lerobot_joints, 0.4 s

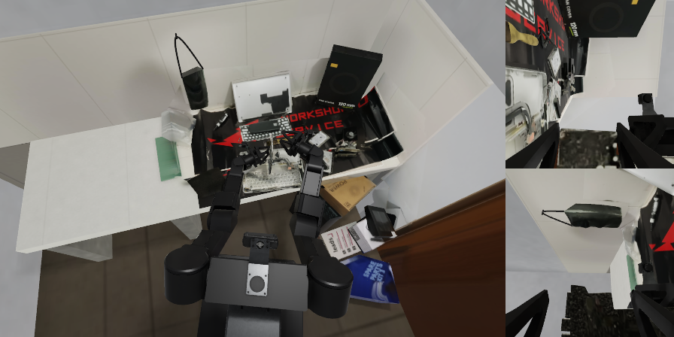R joints -40 -4 -12 -63 -79 -11 69, 627 -80 259, 50 87 1, 1 0 -100, 76. L joints 40 8 7 33 78 -18 -53, 626 -20 124, 54 -84 0, -1 -1 100, 52. Camera -40 12 1292, 43 3 -90, 8 -100 1
{"right_j1.pos": -40.4, "right_j2.pos": -3.6, "right_j3.pos": -11.9, "right_j4.pos": -62.7, "right_j5.pos": -79.5, "right_j6.pos": -11.2, "right_j7.pos": 69.4, "right_grip.pos": 76, "left_j1.pos": 39.7, "left_j2.pos": 8.5, "left_j3.pos": 6.6, "left_j4.pos": 32.5, "left_j5.pos": 78.4, "left_j6.pos": -18.2, "left_j7.pos": -52.9, "left_grip.pos": 52}

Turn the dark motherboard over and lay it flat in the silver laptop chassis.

{"right_j1.pos": -39.9, "right_j2.pos": -4.3, "right_j3.pos": -11.2, "right_j4.pos": -63.6, "right_j5.pos": -78.9, "right_j6.pos": -11.4, "right_j7.pos": 68.8, "right_grip.pos": 75, "left_j1.pos": 39.4, "left_j2.pos": 8.5, "left_j3.pos": 6.6, "left_j4.pos": 32.8, "left_j5.pos": 78.4, "left_j6.pos": -18.3, "left_j7.pos": -52.7, "left_grip.pos": 40}
